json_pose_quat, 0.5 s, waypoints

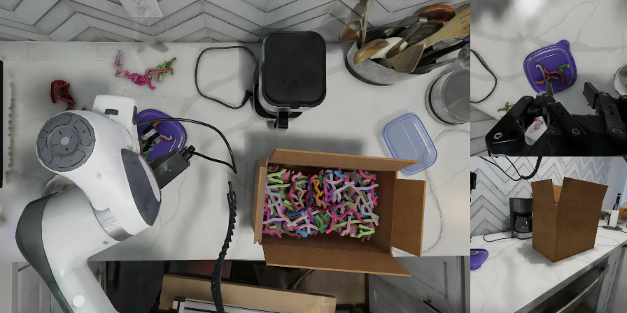R 542 346 244, 1 0 -100, -74 68 0, 49. Camera 542 154 967, 3 -2 -100, 15 -99 3
{"arm": {"position": [0.542, 0.346, 0.244], "rotation": [0.003, -0.402, 0.916, 0.000], "gripper": 0.049}}

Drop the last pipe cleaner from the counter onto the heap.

{"arm": {"position": [0.544, 0.517, 0.119], "rotation": [0.000, -0.346, 0.938, -0.002]}}
